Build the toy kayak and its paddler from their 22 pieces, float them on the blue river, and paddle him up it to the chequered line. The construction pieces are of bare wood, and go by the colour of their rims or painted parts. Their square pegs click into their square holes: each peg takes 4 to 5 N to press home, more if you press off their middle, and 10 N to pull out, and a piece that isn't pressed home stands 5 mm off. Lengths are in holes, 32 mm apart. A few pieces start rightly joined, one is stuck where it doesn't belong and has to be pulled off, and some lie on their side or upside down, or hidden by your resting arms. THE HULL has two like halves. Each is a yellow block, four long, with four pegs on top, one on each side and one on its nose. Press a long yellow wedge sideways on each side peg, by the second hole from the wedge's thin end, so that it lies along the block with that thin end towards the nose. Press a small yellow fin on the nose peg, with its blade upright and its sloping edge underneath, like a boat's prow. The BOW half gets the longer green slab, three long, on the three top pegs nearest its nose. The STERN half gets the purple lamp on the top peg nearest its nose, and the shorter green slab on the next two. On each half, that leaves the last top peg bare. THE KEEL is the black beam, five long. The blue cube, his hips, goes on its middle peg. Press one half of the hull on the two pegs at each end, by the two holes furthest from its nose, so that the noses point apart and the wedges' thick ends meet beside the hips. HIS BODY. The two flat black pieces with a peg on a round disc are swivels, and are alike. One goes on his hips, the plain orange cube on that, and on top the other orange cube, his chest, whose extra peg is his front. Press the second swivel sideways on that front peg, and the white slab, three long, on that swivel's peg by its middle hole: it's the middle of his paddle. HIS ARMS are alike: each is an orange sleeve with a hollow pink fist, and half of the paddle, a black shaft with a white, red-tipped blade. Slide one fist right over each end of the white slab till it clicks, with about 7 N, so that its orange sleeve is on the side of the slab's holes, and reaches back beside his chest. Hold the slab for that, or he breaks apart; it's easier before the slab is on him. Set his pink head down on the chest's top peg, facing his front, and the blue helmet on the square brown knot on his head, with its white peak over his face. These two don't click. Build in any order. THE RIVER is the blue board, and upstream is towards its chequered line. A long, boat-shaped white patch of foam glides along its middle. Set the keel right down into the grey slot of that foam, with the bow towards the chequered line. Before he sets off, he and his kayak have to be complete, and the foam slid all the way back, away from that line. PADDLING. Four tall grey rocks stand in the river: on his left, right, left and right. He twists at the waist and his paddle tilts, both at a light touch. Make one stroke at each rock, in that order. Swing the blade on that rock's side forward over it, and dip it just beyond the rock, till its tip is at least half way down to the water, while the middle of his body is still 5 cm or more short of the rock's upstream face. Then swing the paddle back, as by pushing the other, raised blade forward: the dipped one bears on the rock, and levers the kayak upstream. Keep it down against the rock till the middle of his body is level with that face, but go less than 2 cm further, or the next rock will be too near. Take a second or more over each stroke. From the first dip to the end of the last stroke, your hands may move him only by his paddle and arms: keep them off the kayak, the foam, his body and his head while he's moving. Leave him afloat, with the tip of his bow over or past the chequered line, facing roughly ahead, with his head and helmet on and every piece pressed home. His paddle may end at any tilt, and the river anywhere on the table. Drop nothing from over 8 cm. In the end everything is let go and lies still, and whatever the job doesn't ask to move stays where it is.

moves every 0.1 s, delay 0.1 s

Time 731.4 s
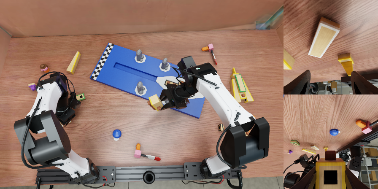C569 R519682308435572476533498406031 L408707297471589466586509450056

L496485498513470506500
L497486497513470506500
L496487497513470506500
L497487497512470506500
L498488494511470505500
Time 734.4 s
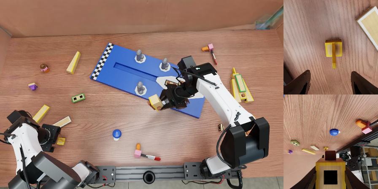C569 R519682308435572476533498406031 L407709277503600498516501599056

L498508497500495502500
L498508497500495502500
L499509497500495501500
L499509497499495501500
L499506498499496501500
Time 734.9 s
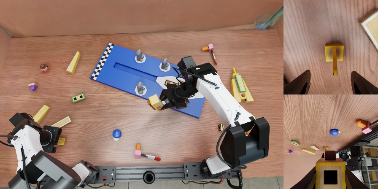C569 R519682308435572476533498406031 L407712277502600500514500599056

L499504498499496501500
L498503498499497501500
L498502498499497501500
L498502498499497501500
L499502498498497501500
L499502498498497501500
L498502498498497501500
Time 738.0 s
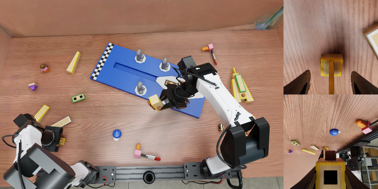C569 R519682308435572476533498406032 L406719279501600500509499600056

L500508499
L500510497
L500510497499499500500
L499509497
L500509498
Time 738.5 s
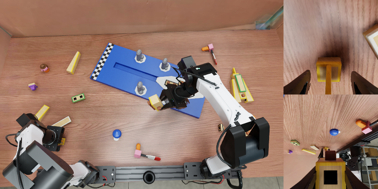C569 R519682308435572476533498406032 L406723279501600501510499600056

L500507498
L500505498
L500502498
L500501498
L500501498
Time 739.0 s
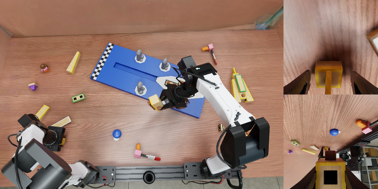C569 R519682308435572476533498406032 L407724279501600500510500600056

L500501498
L500501498
L500501498
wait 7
R499501499507496500490 L499500499500499500461
R498501499514492501490 L499500499500499500461
R498502497519489501490 L499500500500499500481
R499506493520487500490 L499500500500500500488
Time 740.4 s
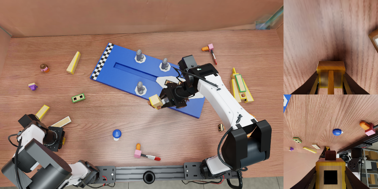C569 R519680310434573483536511408031 L407724279501600500509500600031

R498510491520485499490 L499500500500500500488
R498511491521485498490 L499500500500500500488
R499511491519486498490 L499485500
R500511491518487497490 L499470500
R500511492514488497490 L495461503
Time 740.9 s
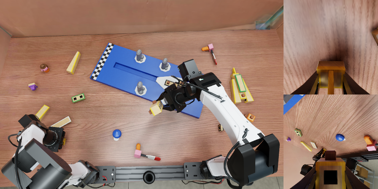C569 R518680309434575495551539423031 L409721276505600496509503600031

R499511493516488498490 L494457512506506505490
R498511494519487498490 L502459513507513503490
R498511492520486498490 L511468514508520501490
R498511492521485498490 L515475517510526500490
R499512492521485498490 L520479518510529498490
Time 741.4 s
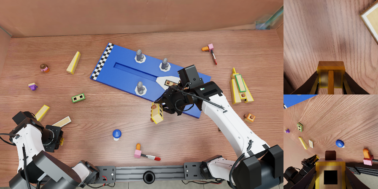C569 R516681309433574506560558445031 L412710278504600499524500597031

R499512492521485498490 L523480518511530497490
R499512492522485497490 L524480519511531497490
R498512493522485497490 L525480518512531497490
R498512493522485497490 L525480518512531497490
R498513493521485498490 L525480518512531496490
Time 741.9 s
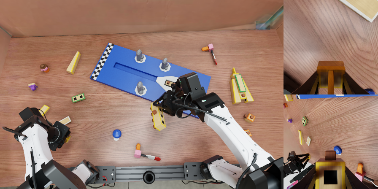C569 R515681308430569517565572477031 L421706280510599504556491583031

R498513492521486498490 L526480518512531496490
R498513492522486497490 L526479518513530496490
R498512492522485497490 L527478518514530496490
R498512493522485497490 L527478518514530496490
R498513493522485498490 L528478518514531496490
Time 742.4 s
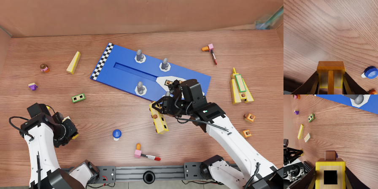C569 R514681308426562525566575508031 L429703283516598507578483560031

R497513492522485498490 L528478518514530496490
R498512491514489498490 L520481515512522497490
R497511491512489498490 L519482514512520496490
R496509492512490499490 L519482513511520496490
R496509491512490499490 L520481513511520496490
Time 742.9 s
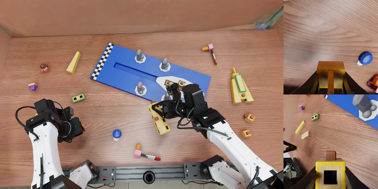C569 R514682308423556530563570533031 L436700286522597509590476536031

R497510491508492499490 L515483512510515497490
R497510491507492499490 L514484511510513497490
R497510492506493499490 L514484511509513497490
R497510492506493499490 L514483511509513497490
R497509492506493499490 L514483511509513497490
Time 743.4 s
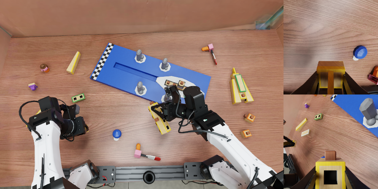C569 R513682307420552530560564547031 L440698288526596510594473521031

R497509492507493499490 L514484510509513497490
R497509492506493500490 L514485510509512497490
R498509492504495499490 L512485509508509497490
R498510492501496499490 L509486508507507497490
R499509493 L507486508507505497490
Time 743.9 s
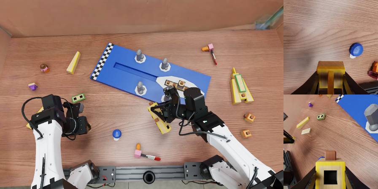C569 R513682307419550530558561555031 L442697288528596510595471513030

R499509493 L507487507507505497490
R499509493 L507487507506504497490
R499509494 L506487507506504498490
R499509494 L506487507506504498490
R499509494 L506487508506504498490
R499509494 L506488507506504498490
R499509494 L506488507506504498490
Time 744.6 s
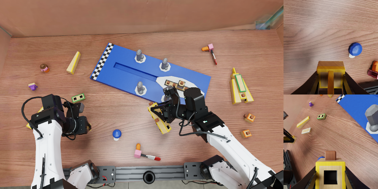C569 R513683306419550530557561555031 L442697288528595510595471512030

R499508495 L506488507506504498490
R498505496 L506488507506504498490
R498503498 L506488507506503498490
R499503498 L505490506505503498490
R499503499 L504493504503502498490
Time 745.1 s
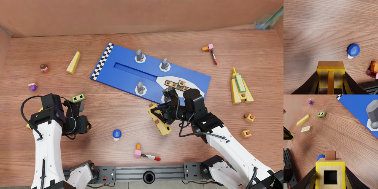C569 R513684306419550529557561555031 L443695290529595513595470509030

R499503499 L503495502502502499490
R499502499 L503496502
R499503499 L503496502
R499503499 L502496502
R499503499 L502496502
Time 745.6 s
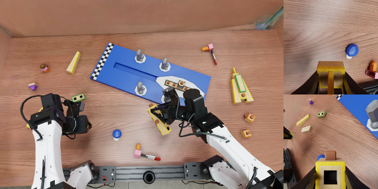C569 R512684305418550529557561555031 L443695290529595513595470508030

R499503499 L502496502
R499503499 L502496502
R500503499 L502496502
R500503499 L502496502
R500502499 L502497502
L501498501
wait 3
R499502499506496500490 L508496503503508498490
R498502499514492501490 L517492505505515497490
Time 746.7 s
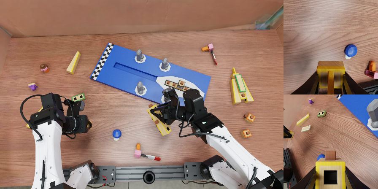C569 R512684305418550529556560557032 L444694290530594514595469506030

R497502498519489501490 L523490507508522497490
R498503497520487501490 L525490507508524496490
R498503497521487500490 L525490507508525496490
R499503497522487500490 L525490507509525495490
R499502497523487500490 L525492507508525495490
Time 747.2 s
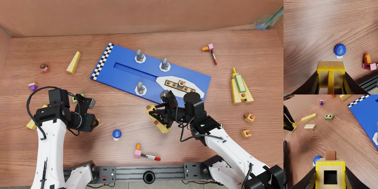C569 R510684304412538527542540582031 L454689294539591514589467470030

R500502498523487500490 L526492507508525495490
R500502499523487501490 L526492507508525495490
R500502499523487501490 L526492507508525495490
R502508499520487500490 L526492507508525494490
R504514499517487500490 L526492507508525494490
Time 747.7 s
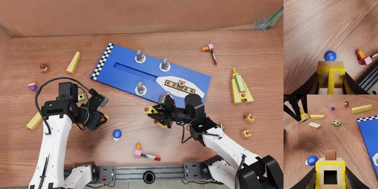C569 R509685303407529522527516595031 L463685297547588511574468441030

R505511500512491500490 L526492507509525494490
R504506499507495500490 L526492507509525494490
R501494499506498501490 L526492506509525493490
R499488500507499501490 L527492506509525493490
R500489501505500501490 L527492506509525493490
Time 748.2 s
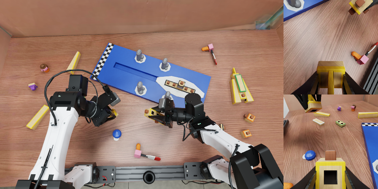C569 R509687302405527517519506598031 L475680300556583505546474415030

R501491502504501501490 L527492507510525493490
R501494502 L527492507510525492490
R501495502 L527492506510525492490
R501495502 L527492506510525491490
R501496502 L527492506510524491490
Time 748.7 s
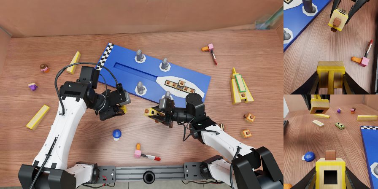C569 R509686302405526517519504598031 L485676304563578497514485402030

R501496502 L527492506510524491490
R501497502 L526493506509523491490
R501498502 L520496504507517493490
R501498502 L512500502503510495490
R501498502 L506502501501505497490
